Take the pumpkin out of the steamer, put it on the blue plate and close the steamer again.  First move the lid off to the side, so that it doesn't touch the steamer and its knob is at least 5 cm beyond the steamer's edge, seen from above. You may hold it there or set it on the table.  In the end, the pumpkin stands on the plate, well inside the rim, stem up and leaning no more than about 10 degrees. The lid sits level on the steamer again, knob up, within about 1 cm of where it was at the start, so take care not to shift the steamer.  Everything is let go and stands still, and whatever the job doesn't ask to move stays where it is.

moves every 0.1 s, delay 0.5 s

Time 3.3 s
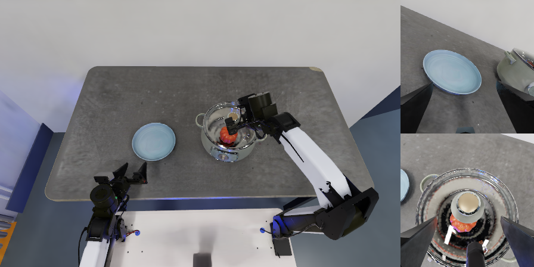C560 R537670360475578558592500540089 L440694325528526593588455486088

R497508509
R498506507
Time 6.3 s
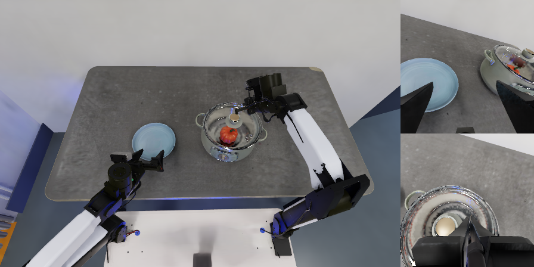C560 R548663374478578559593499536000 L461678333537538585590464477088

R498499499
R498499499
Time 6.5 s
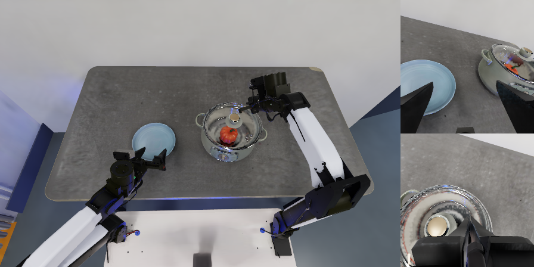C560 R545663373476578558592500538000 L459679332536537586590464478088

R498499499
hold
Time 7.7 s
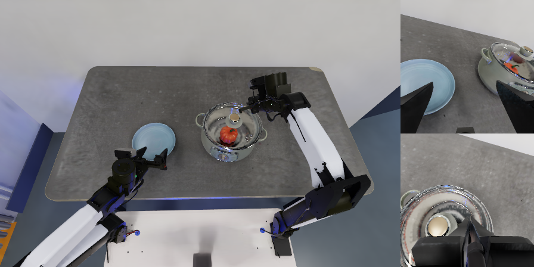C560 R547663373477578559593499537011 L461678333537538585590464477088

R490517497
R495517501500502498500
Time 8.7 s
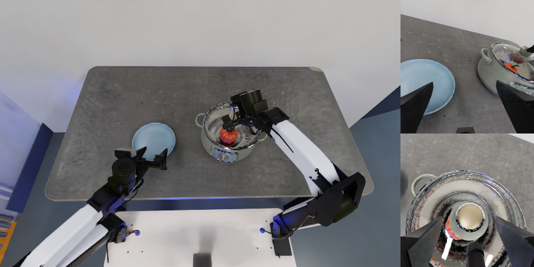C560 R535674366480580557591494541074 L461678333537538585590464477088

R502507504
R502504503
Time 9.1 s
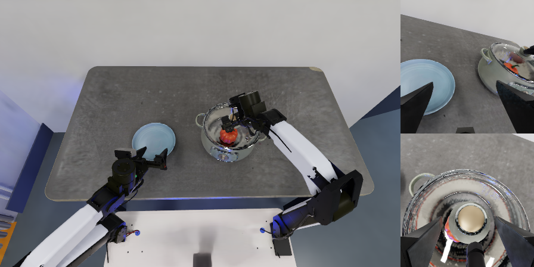C560 R534677367480580557591494541074 L461678333537538585590464477088

R502502501
R502502501
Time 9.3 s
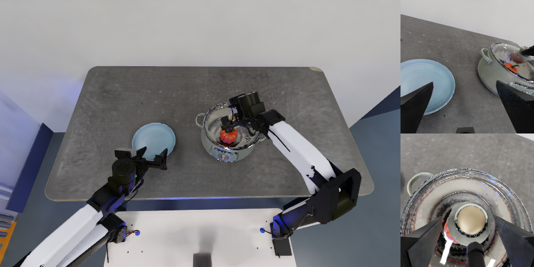C560 R534679367480580557591494541074 L461678333537538585590464477088

R502502501
hold
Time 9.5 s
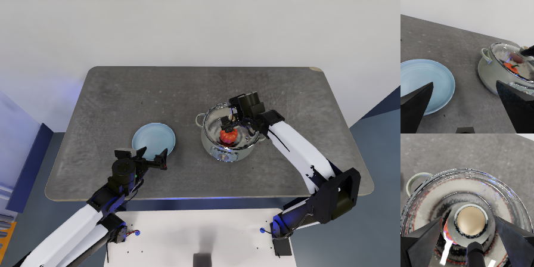C560 R534679367480580557591494540074 L461678333537538585590464477088

hold
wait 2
R500501501500500500460
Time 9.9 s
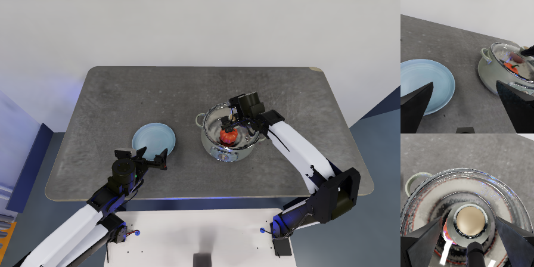C560 R535679367480580557591494540074 L461678333537538585590464477088

R499503502500500500460
R499502502500500500460
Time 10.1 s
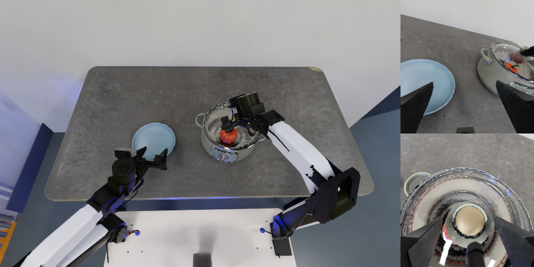C560 R535679368481580557592494540074 L461678333537538585590464477088

R499501501500500500460
R499501501500500500460
R500501501500500500460
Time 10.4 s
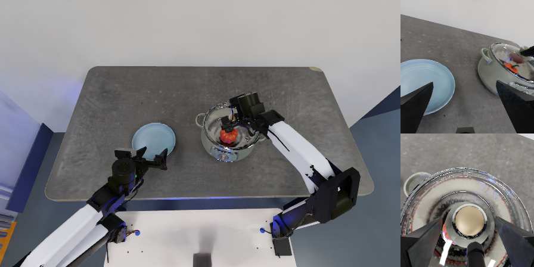C560 R535679368481580557592494539060 L461678333537538585590464477088

hold
hold
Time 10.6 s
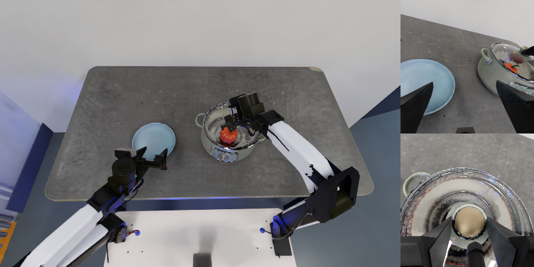C560 R535680368481580557592494539045 L461678333537538585590464477088

R499488501 L511497504
R499475501 L522494508
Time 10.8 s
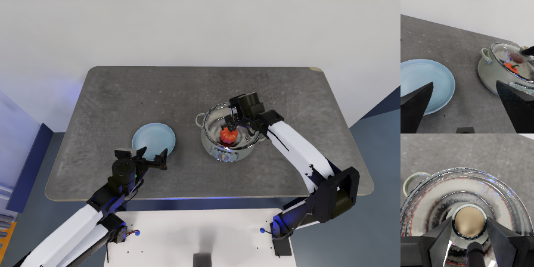C560 R535680368481580557592494539045 L461678333537538585590464477088

R502464501 L528493512499501502500
R503453504503500502490 L529495514498502504500
R514457510505500503490 L530498513496505506500
R524469511505500502490 L530499512495507508500
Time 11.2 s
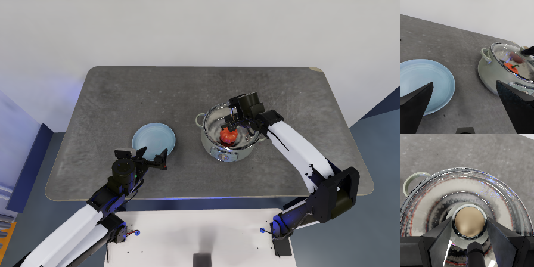C560 R535680368481581556592494539046 L462678333537538585590465476088

R532482511504500501490 L530501511494510511500
R532486512505500501490 L531504510493511512500
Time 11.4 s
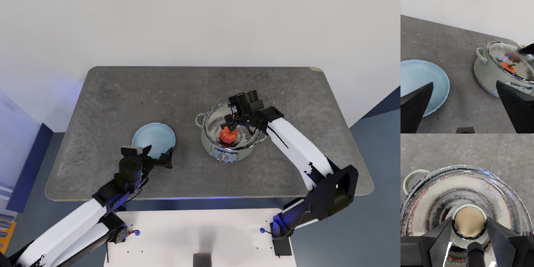C560 R535677367483583553592494540045 L468677335538539583590466475088

R530486514506500503490 L531506509493512513500
R529486514506500503490 L531507509492513514500
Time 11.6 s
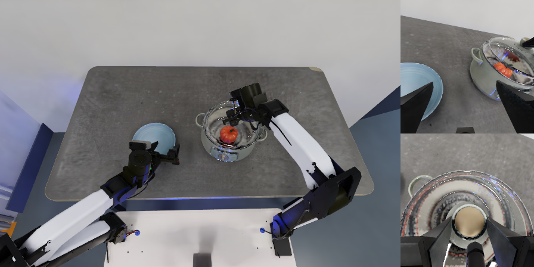C560 R537669369481582554592495539045 L474676338540543581591468473088

R529486515506499503490 L530507508492513514500
R529486515506499502490 L529507508492513514500
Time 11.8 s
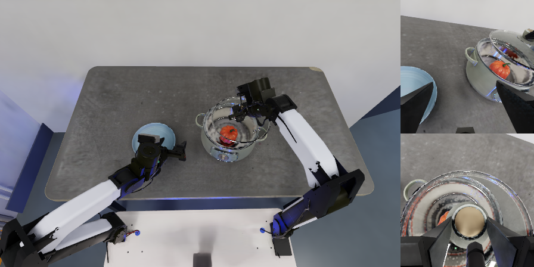C560 R545669370484583553593495536045 L480675341541548577591472468088

R530484516507499502490 L528508507491513514500
R530484516507500502490 L529508508491513515500
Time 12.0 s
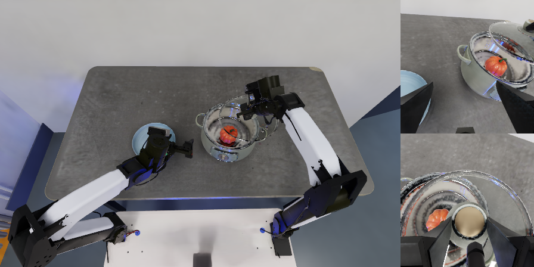C560 R551669372484583554594495535045 L487675344543554572590478463088

R530485516507500503490 L529509507491513515500
R529485515507499503490 L528510506492513514500
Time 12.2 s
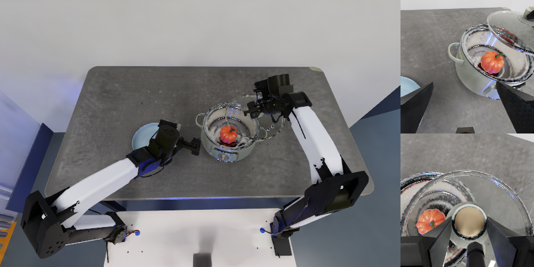C560 R558669374484583553594497533045 L493676347544562565588483456088

R528484515507499502490 L528509506492512514500
R528484516507499502490 L528509507492511514500
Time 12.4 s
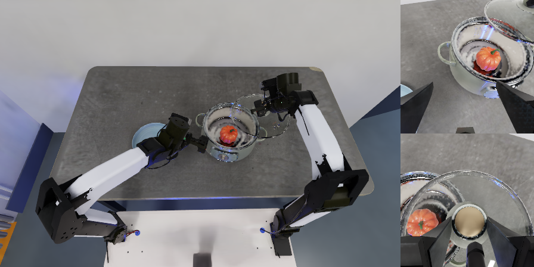C560 R565670377485583554595497531045 L499676349544568558586488450088

R526485515507498502490 L525510505492510512500
R522485512507498502490 L519510503493508510500
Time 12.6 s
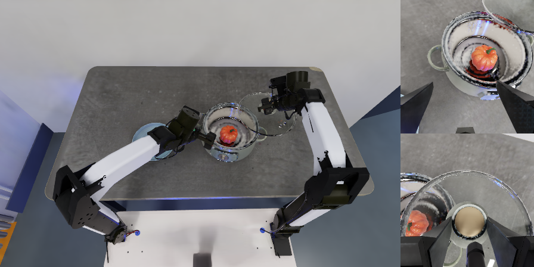C560 R572670379485583554596498529045 L506677352542575551582492444088

R516485510506497501490 L515509502494506508500
R505484508506496501490 L507508500496503506500
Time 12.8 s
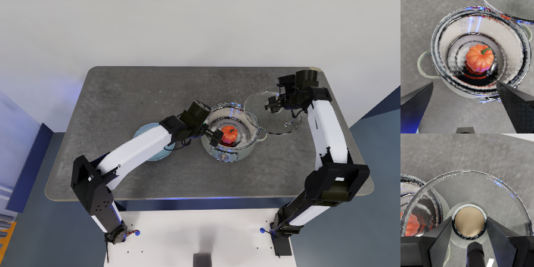C560 R578670381485582555596499527045 L512677355540580545578496438088

R502484508507496501490 L505508499497502504500
R503484508507497502490 L507506501497501503500
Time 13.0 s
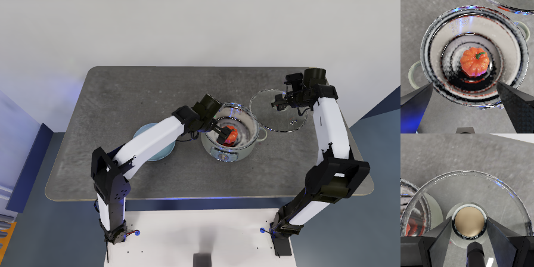C560 R585670384485582556597500525045 L518678357537584539574498433088

R506483508507497502490 L508506502498501503500
R506483508506497501490 L505507500497501503500
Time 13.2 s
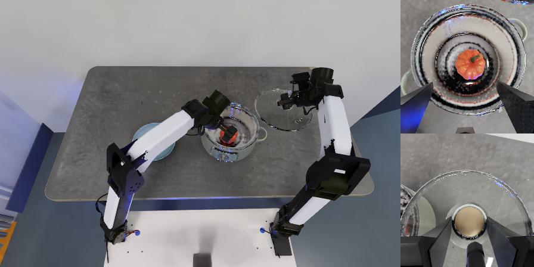C560 R589671385486582556597500524045 L522678359536587535571499430088

R503484507506497501490 L505507500498501503500
R501484507506497501490 L505507500498501502500
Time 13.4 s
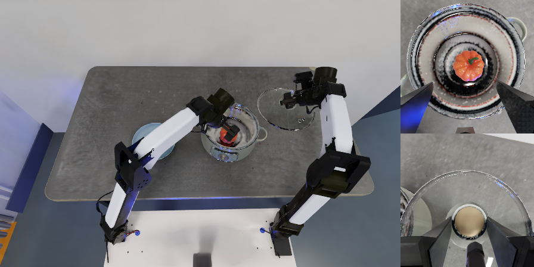C560 R590671385485582556597500525045 L523679359534588533570500429088

R501484507506497501490 L505507500498501503500
R502484507506497501490 L505506500498500503500
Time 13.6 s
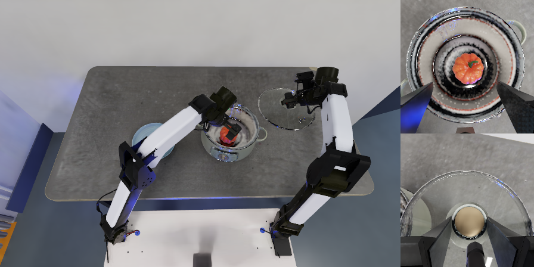C560 R593671386485581556597501524045 L525679360534588533570500428088

R499484506506497501490 L501508498498500503500
R496484505506497501490 L498508498498500502500
